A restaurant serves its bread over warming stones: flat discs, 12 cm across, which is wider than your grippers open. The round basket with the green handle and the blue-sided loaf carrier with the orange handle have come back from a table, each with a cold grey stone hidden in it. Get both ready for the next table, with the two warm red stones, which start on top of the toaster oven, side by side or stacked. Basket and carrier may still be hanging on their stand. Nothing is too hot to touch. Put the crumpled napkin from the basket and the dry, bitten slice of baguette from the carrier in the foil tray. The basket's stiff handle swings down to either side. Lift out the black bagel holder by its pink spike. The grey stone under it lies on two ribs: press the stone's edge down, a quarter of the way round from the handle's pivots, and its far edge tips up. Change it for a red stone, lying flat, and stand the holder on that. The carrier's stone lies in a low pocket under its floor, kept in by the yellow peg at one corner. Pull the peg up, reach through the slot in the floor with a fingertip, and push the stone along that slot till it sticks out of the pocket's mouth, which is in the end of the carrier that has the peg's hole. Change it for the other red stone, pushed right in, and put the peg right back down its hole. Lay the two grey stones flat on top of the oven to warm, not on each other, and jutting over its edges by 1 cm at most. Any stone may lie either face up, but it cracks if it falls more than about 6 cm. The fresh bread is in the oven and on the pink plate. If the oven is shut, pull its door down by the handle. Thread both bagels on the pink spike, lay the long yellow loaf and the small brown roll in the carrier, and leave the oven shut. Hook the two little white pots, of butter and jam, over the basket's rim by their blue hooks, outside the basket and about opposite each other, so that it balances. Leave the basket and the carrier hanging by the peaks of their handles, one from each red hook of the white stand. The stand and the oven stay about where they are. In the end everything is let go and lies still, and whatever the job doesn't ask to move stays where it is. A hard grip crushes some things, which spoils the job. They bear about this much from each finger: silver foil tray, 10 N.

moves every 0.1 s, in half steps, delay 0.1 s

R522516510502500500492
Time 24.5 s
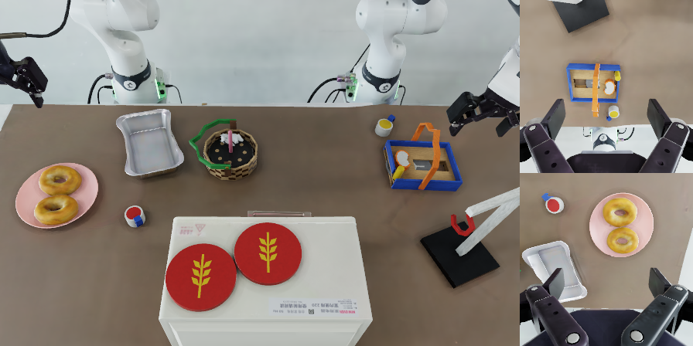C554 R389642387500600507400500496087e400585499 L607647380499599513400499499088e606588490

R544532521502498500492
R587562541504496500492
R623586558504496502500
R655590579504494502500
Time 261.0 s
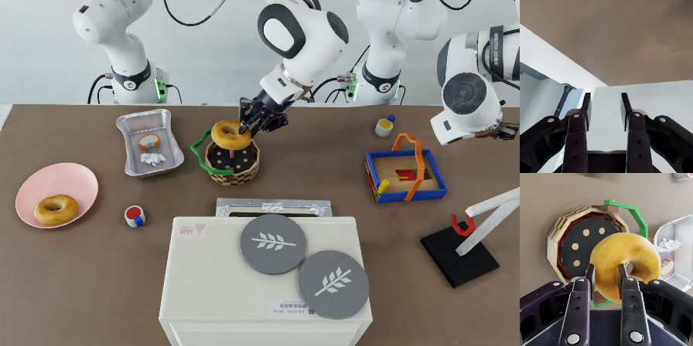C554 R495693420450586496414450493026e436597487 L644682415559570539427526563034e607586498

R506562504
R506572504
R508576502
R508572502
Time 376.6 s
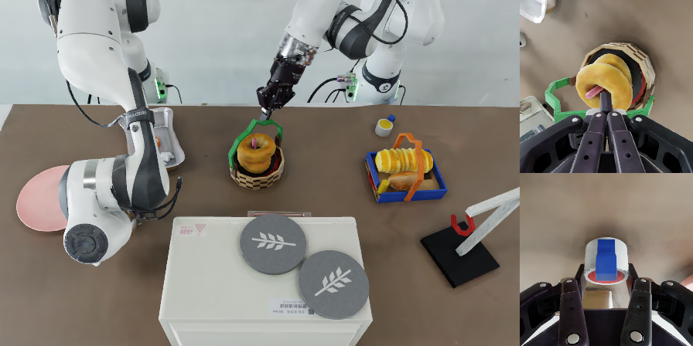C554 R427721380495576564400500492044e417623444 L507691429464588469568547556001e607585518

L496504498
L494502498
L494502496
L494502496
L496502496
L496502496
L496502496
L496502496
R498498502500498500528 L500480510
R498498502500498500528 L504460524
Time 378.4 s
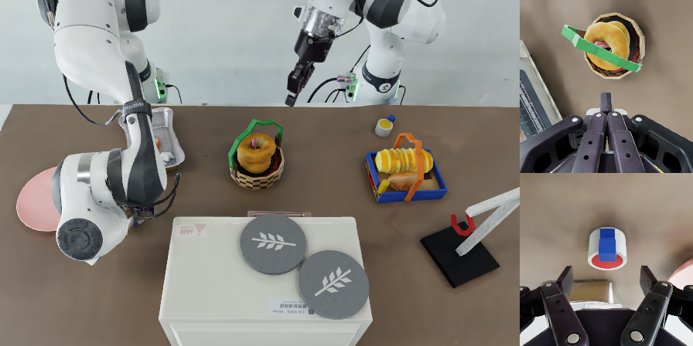C554 R428715377496578562400501492072e416621445 L524672424473592470534538586001e616587532

R496490498432498495500 L587460425528420502500
R494494528422498495500 L559474441522438500500
R493494550422498495500 L529490462516462498500
R493494564424500495500 L512500478510478498500
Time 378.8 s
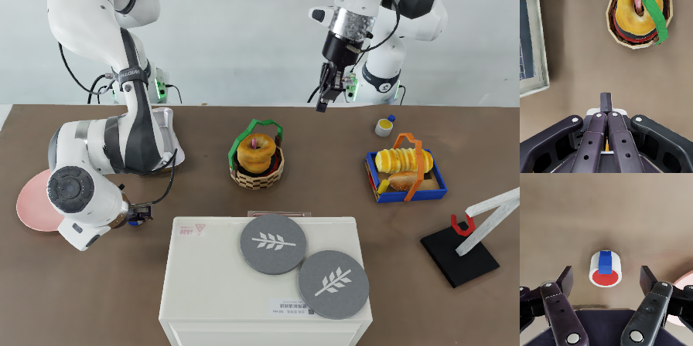C554 R427713369498596528401501490072e413605460 L539665412482595474496526596001e612586532

R495494564440502497500 L504504488506486496500
R495496554456502497500 L504502494504490496500
R497498534474502500500 L506500496504492496500
R498500512484504500500 L506498496504492496500
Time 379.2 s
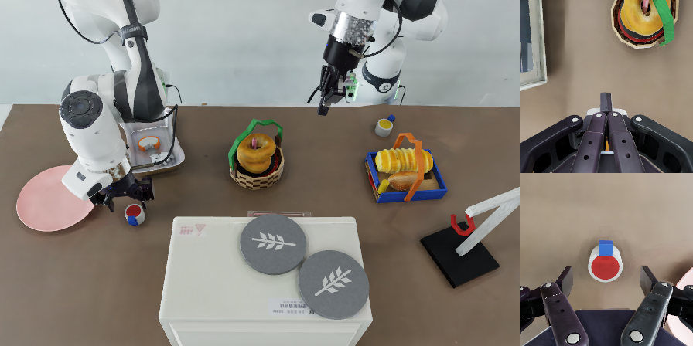C554 R427712378501600503401501489072e409592478 L539665411483595475493524597001e611586530

R498500498492504502500 L506498496502494496500
R500500490494504502500 L504500496
R500500488494504502500 L504502496
R500500488494504502500 L504502498
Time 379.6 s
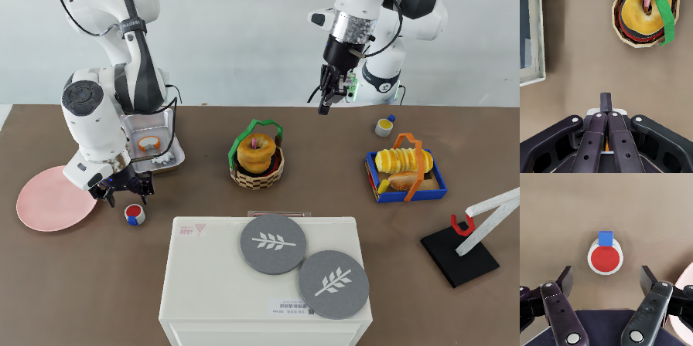C554 R427712378501600501401501489072e408590481 L539665411484596476491523597001e610586530

R500500490 L504500498
R502500494
hold
hold
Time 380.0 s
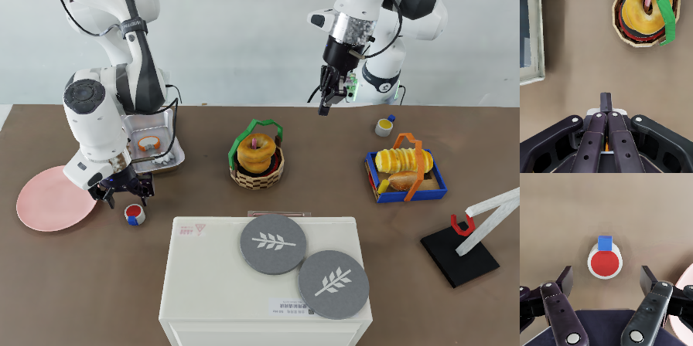C554 R427712377500600499400500490072e408590481 L539665411484596476491523597001e610586529

hold
hold
hold
hold
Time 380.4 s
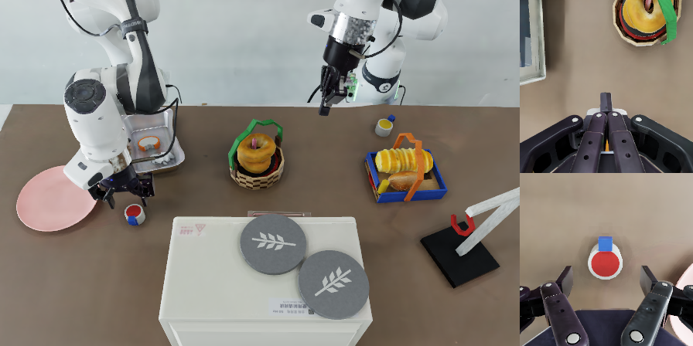C554 R427712377500600499400500490072e408591481 L539665411485596475491523597001e610586529

R500518500
R500532500
R500550500
R500564498
R500564496
R502560494
